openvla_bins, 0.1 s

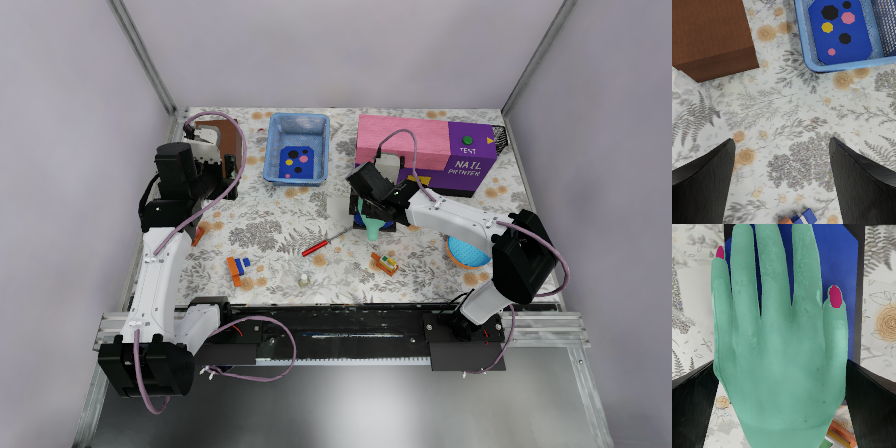R 100 -47 956, 1 -24 97, 99 11 2, 87. L -269 -109 843, 11 -52 85, 99 14 -4, 70. Camera 940, 2 -47 -88

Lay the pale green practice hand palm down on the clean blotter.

128 128 128 128 128 128 127 128 128 128 128 128 128 193
